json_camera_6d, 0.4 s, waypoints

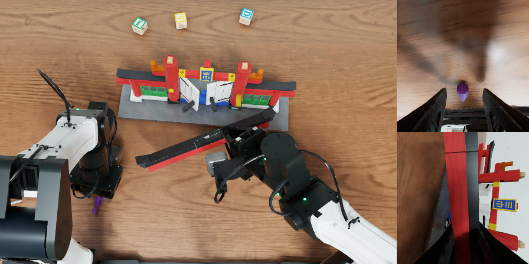R 62 6 788, -56 -48 67, -17 -73 -66, 24. L -229 146 859, -11 66 75, 97 22 -6, 49. Camera 885, 1 -33 -94
{"right": {"position": [0.062, 0.006, 0.788], "rotation": [-0.812, 0.483, -0.326, -0.169, -0.730, -0.662], "gripper": 0.024}, "left": {"position": [-0.229, 0.146, 0.859], "rotation": [0.203, -0.721, 0.663, 0.973, 0.222, -0.057], "gripper": 0.049}}

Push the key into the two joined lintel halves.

{"right": {"position": [0.062, 0.006, 0.788], "rotation": [-0.812, 0.484, -0.326, -0.169, -0.730, -0.662], "gripper": 0.011}, "left": {"position": [-0.231, 0.152, 0.866], "rotation": [0.190, -0.725, 0.662, 0.977, 0.204, -0.057], "gripper": 0.049}}
